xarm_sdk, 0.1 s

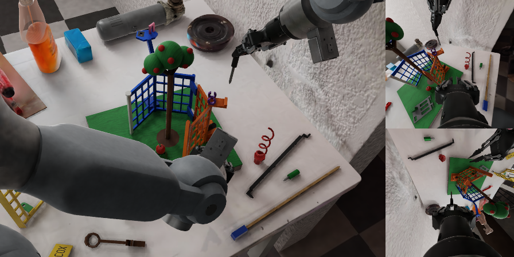R 596 -195 239, 49 24 -84, -11 97 21, 13. L 438 -91 111, 50 -48 -72, -79 -60 -15, 16. Camera 66 184 845, 51 -28 -81, -38 -92 8
right.set_servo_cartesian([595.8, -194.6, 239.2, 166.0, 30.2, 179.2])
right.set_gripper_position(106)
left.set_servo_cartesian([438.4, -91.3, 110.9, -168.4, -42.4, -60.7])
left.set_gripper_position(136)

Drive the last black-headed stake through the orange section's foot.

right.set_servo_cartesian([599.6, -190.9, 211.9, 165.2, 28.0, 183.7])
right.set_gripper_position(0)
left.set_servo_cartesian([438.4, -91.3, 110.9, -168.4, -42.4, -60.8])
left.set_gripper_position(138)
